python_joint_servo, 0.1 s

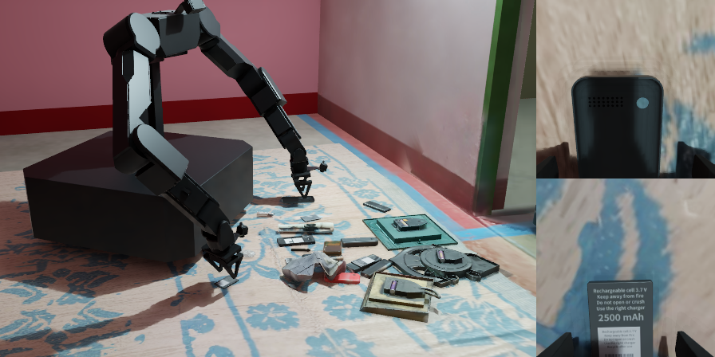R joints -32 42 84 -64 -32 23 22, 312 -273 39, 8 24 -97, 93 -36 -1, 55. L joints 27 -44 -73 62 99 32 -25, 333 408 39, 12 7 -99, 43 -90 0, 71. Camera 952 -1662 883, -33 88 -34, 94 35 0
right.servo_j([-0.552, 0.739, 1.474, -1.124, -0.559, 0.404, 0.387])
right.gripper.move(0.055)
left.servo_j([0.466, -0.768, -1.269, 1.077, 1.728, 0.558, -0.443])
left.gripper.move(0.071)

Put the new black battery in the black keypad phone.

right.servo_j([-0.539, 0.755, 1.473, -1.127, -0.556, 0.379, 0.381])
right.gripper.move(0.057)
left.gripper.move(0.072)
